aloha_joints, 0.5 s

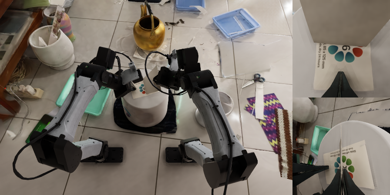R joints 14 63 68 -54 -29 30, 257 -53 271, 43 61 -67, 7 -76 -65, 4. L joints -15 72 69 -63 31 51, 242 44 225, 20 -58 -79, -95 -30 -2, 0. Camera -129 -26 864, 46 2 -89, 0 -100 -2
[-0.267, 1.259, 1.208, -1.104, 0.535, 0.890, 0.00, 0.241, 1.107, 1.179, -0.942, -0.509, 0.523, 0.04]

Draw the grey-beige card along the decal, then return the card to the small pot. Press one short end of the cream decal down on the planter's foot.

[-0.272, 1.278, 1.158, -1.110, 0.500, 0.900, 0.00, 0.150, 1.128, 1.201, -0.992, -0.565, 0.437, 0.00]
